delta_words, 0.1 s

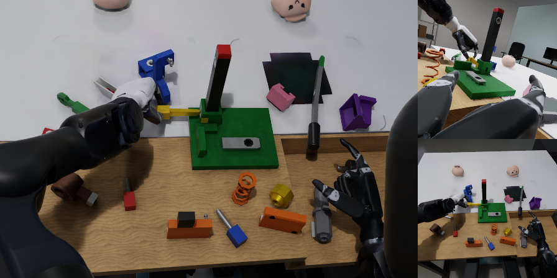R 331 767 457, -86 -19 47, 50 -26 82, 87, tips -2 76 172, -6 180 180, -16 93 120, -33 96 122, -55 97 120. L 8 804 583, 49 87 4, -7 0 100, 18, tips 0 113 157, 0 156 167, 8 104 106, 27 105 107, 46 109 110. Camera 849, 11 83 54, 99 -13 0

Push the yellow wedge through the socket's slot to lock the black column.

Rt500500500 L right 5 down 2 near 1 tipaway 0 close 18t500500500i500500500
